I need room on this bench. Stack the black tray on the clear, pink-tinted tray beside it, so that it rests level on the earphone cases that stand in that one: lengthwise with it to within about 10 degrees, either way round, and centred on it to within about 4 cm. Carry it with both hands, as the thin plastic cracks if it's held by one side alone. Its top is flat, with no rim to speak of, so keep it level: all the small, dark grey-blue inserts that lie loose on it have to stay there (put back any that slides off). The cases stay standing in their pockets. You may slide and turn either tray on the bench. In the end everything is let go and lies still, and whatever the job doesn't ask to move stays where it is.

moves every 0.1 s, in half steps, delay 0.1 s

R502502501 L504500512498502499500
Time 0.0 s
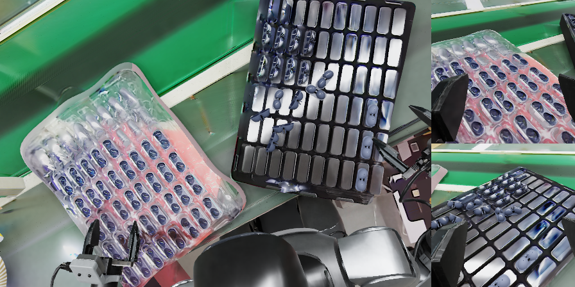C578 R546667280436528572575503566080e554672212 L416670232503527596600493498080e452676178

R501504503498502499500 L506500524497504497500
R503504503496502499500 L509500531495506496500
R503504503496504499500e515484484 L511502532495506496500e481490495
R503504503e515482482 L513502533493504495500e481490495
R499502502497500501500 L517500534496508494500
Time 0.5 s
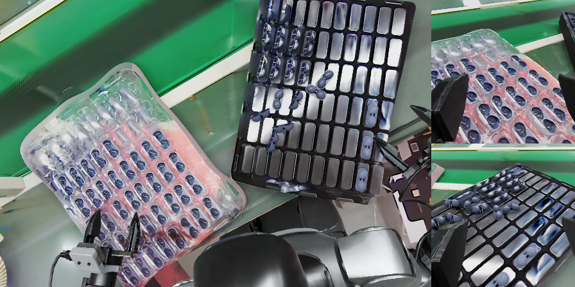C578 R547668280438531572577505564080e555672212 L417670238506530595600491497080e449676179

R499500504497502501500 L517498534496508494500
R501502503 L515500534496506494500
R501504503496502499500 L516500532495506496500
R501504503 L517502532495506496500
R503504503496502499500e509490493 L517502532495508496500
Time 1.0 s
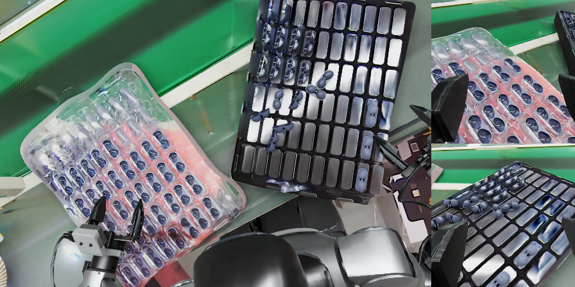C578 R547669281439532572578507563080e556670210 L419670245510533594599488494080e444675181

R503504503494504498500e509490493 L517500532496508494500
R501504503 L517500532496508494500
R501504503496502499500 L517502532496508494500
R501504503 L517502532496508494500
R504502501496502499500 L515502527495506496500
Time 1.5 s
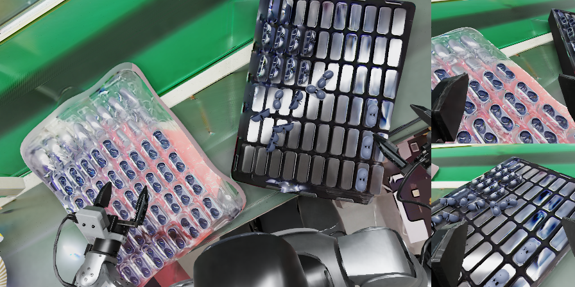C578 R548670282441534573579508561080e557669210 L422670252516536592598484489080e439675186

R504504501 L515502527496506494500
R506504502496504499500 L517502528494506493500e478492513
R505504504 L518502531494508493500e476490517
R505506504494504498500 L523504530494508493500
R503506503495504496500 L520502531496506494500
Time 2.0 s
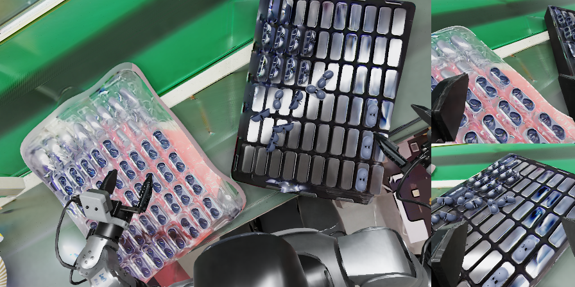C578 R549671282442536573580510559080e558669210 L424671258520539590597480487080e435674190

R503506503495504496500 L520502531496506494500
R503504503 L518502531494508493500
R503502503 L514504520495506496500e484490513
R503502503498502499500 L515504521495506496500e485490511
R503504503496504499500 L519502522496506494500
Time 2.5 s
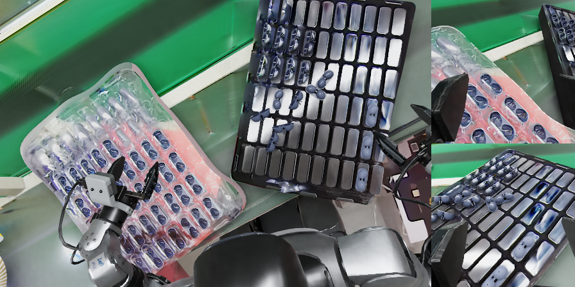C578 R549673283444538573581511557080e558669211 L427672263524542588596477485080e432674196

R505506504496504499500 L523498530498508495500
R503504503497502497500 L521500529494508493500
R502504505497502497500 L521502529494508493500
R505504504495504496500 L521502528494508493500
R503504503494504498500 L522504526493506495500e488490521
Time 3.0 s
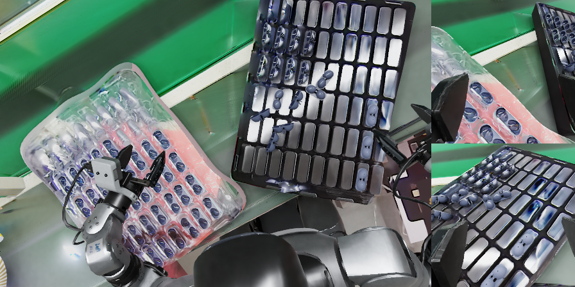C578 R550674283446540574583513554080e558669211 L431672270530544585594472481080e430673202

R503504503 L523502528496506494500e488490521
R502504505497502497500 L528500528496510494500
R502506505497502497500 L527496530498510493500
R505506504497504497500 L525498529498508495500
R505506504496504499500 L526500527496506494500
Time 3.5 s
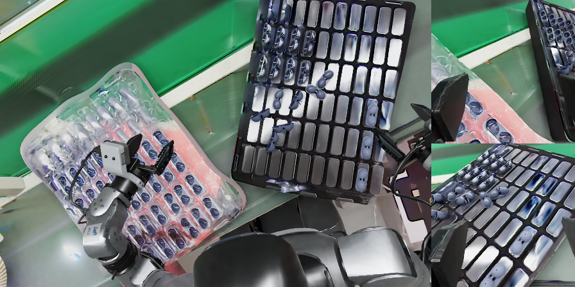C578 R550675284447543573584514552080e559669212 L435673275535546582592469478080e428671207

R505506504496504499500 L526500527496508494500e492490525
R503506503496504499500 L523500524496508494500e489484517
R505506504497504497500 L525498525496508494500
R505504504495504496500 L530492529498508493500
R503504503 L530494529498508495500
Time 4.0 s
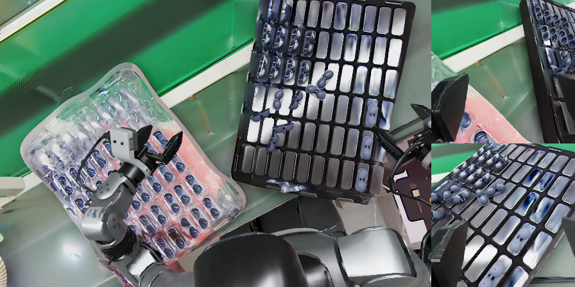C578 R550677285450545574586516549080e559669212 L440675280540549578590464476080e427670212

R502504505497502497500 L529500524496508494500e493488519
R502506505497502497500 L529500524496508494500e490484515
R502506505496504499500 L530494527498508493500
R503506503 L530488527501508492500
R503504503496504499500 L527490523500506494500
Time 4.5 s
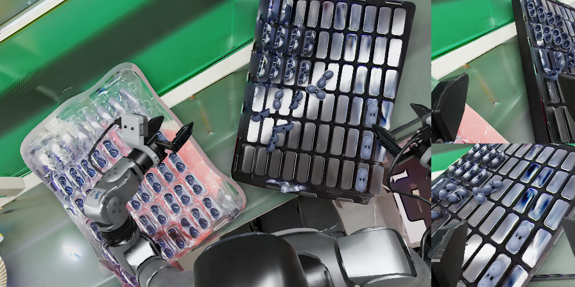C578 R551679285451548573587517546080e559669213 L446677286546551573587459474080e427668217

R503506503495504496500e508494501 L527492523500506494500
R505506504494504498500 L531492525498508493500e493482519
R501504503 L529494524498508495500e489478517
R501506503496502499500 L531492525498508493500
R503506503496504499500 L535490526499508491500
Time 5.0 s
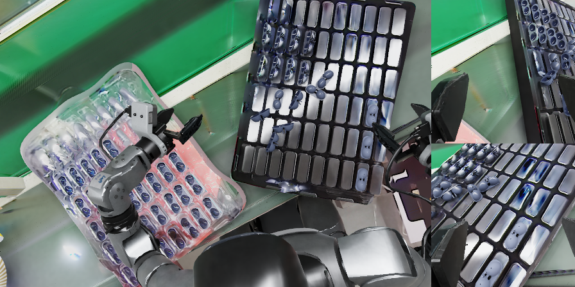C578 R551681286454551573588518543080e560669214 L451678290550552569585455472080e427666221

R502506505 L530488522500508494500
R502504505497502497500 L528488522500506494500
R502504505497502497500 L530490522500506494500
R503506503496504499500 L531490525500506494500e500484522
R503506503496504499500 L529490526500506496500e498482523
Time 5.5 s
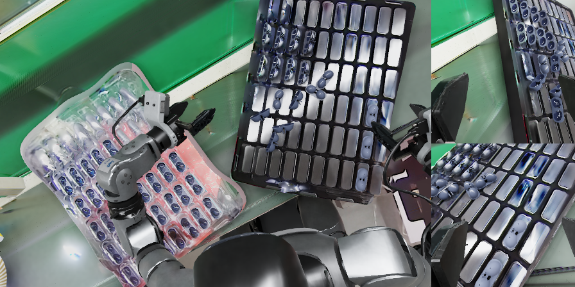C578 R551682287455553572589520541080e560669215 L457680293556553564582451470080e429665226

R505506504496504499500 L532490523500506494500
R505508504494504498500 L536488523499508491500
R505506504497504497500 L530486522500506494500
R505506504497504497500 L530484522500506494500
R505506504497504497500 L531488520502506494500
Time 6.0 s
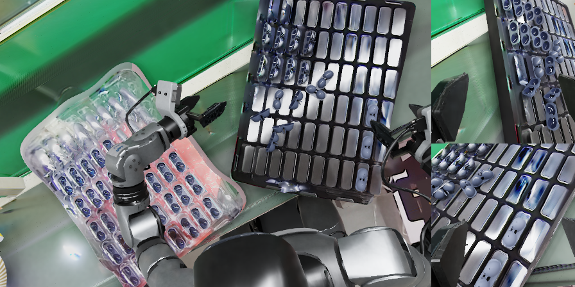C578 R552684287458556572590520538080e560670216 L464681297560553559578446469080e430664231

R502506505496504499500 L533488521502506494500
R502506505 L532488523502506494500
R503508503496504499500 L534486524500506494500
R505508504496504499500 L532486523500506494500
R503506503496504499500 L531486520501506496500
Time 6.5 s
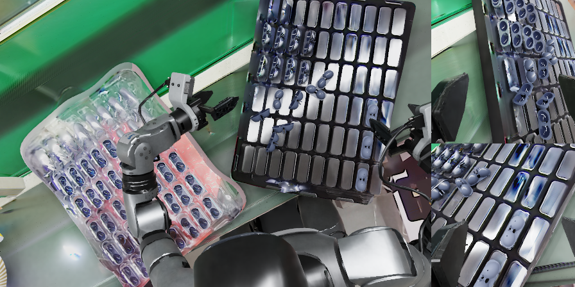C578 R552686288459557571591521535080e559670217 L470683299565553555575442468080e433663235

R503504503 L521484517503504497500
R503504503497502497500 L520482516503504497500
R503502503 L521482517504504495500
R503502503497502497500 L526482516504504495500
R505502504 L524482516504504495500
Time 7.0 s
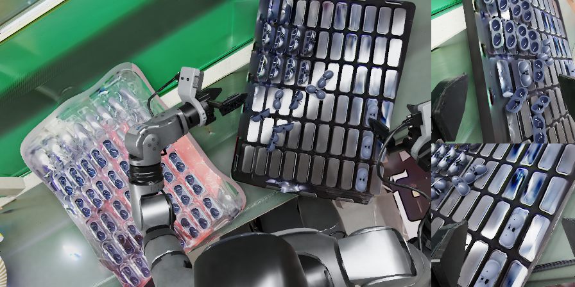C578 R552687288460559570592522533080e559670218 L474684301567553551572439468080e436662238

R505502504 L522480515505504498500
R505502504499502497500 L520480516505504498500
R505500504 L518480514505504498500
R503500503 L516480513505504498500
R503500503499502497500 L516478513506504496500
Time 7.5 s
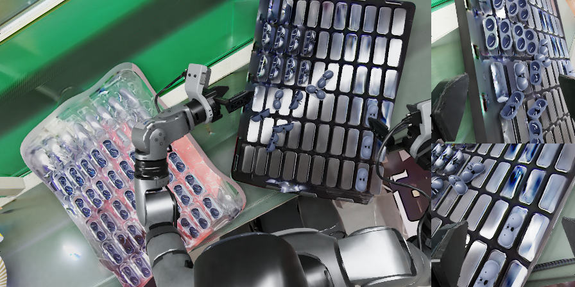C578 R552688288461560570592523532080e559670218 L478685302569553549571437468080e438662240

R503500503e510492497 L516478515506504496500
R503500503e510492497 L518478515505504498500
R499498504 L518478514505504498500
R500498504500500500500 L516478513505504498500
R501498503 L516478513505502498500
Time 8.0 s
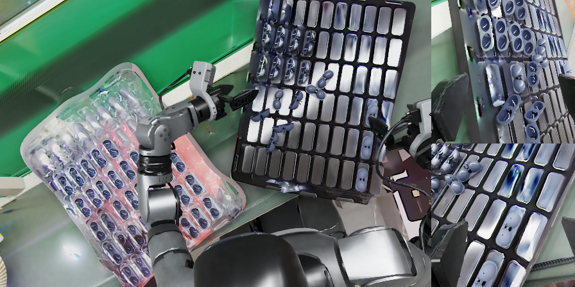C578 R552689289463561569593522530080e560670218 L480686303571553547570436468080e440661242

R501500503 L516478513505502498500
R501500503501502498500 L516478513505502498500
L516476515506504496500
R501498503 L514476514507504498500
R501498503 L510478513507502498500
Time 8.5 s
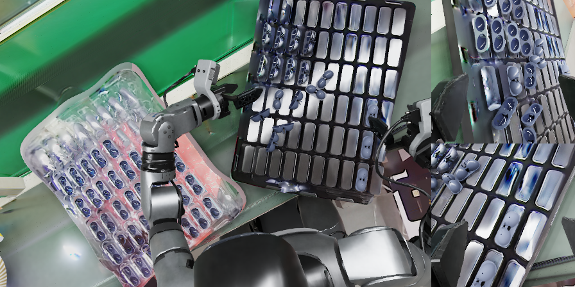C578 R552690289463562569593522529080e560670219 L482686303572553546569435468080e441661243

R499496502 L509476510507502498500
L509476510507502498500
L507476509507502498500
L507476509507502498500
L505480508507502498500
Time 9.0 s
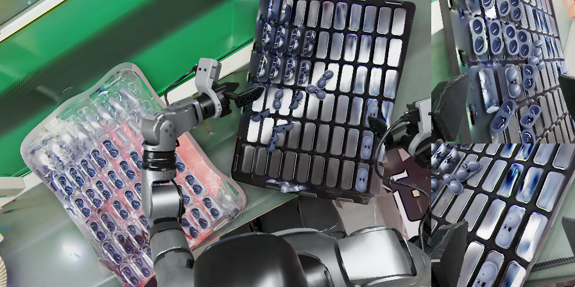C578 R552689289463562569593522530080e560670219 L483686304572552546568435467080e441660243

L504486506
L503492503
hold
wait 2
R499512502 L499510504
R499524504 L497520507
